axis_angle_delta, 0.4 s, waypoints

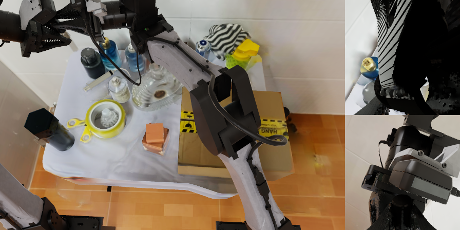R 407 222 301, -24 97 7, 85 18 49, 17. L 420 236 234, 32 -70 -63, -93 -37 -7, 17. Camera 15 -42 678, 43 3 -90, 4 -100 -1

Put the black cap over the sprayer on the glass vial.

right position: 0.7 0.2 0.0; rotation: 0.22 -0.24 -0.95 2.3; gripper: 1.1
left position: 0.0 0.0 0.0; gripper: 0.3
